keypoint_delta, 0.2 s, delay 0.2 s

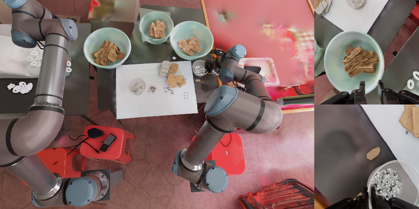R 379 1070 573, -22 97 14, -81 -26 53, 7. L -411 797 613, 23 95 22, -72 32 -61, 25. Camera 1108, 4 95 30, 100 -4 0

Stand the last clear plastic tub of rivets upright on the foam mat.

R502479485495499503507502496 L500500500500500500500500500
